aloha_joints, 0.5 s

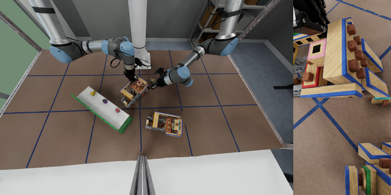R joints 29 -46 103 -108 107 -73, 403 -73 164, 3 -3 -100, 64 77 -1, 17. L joints -42 -124 -79 -153 -136 48, 468 76 155, -10 -66 -74, -71 57 -42, 0. Camera 857 1 809, -41 7 -91, 6 100 5
[-0.730, -2.169, -1.384, -2.677, -2.374, 0.830, 0.00, 0.508, -0.808, 1.806, -1.886, 1.876, -1.276, 0.19]

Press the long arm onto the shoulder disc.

[-0.730, -2.169, -1.384, -2.677, -2.374, 0.830, 0.00, 0.511, -0.794, 1.789, -1.883, 1.877, -1.278, 0.00]
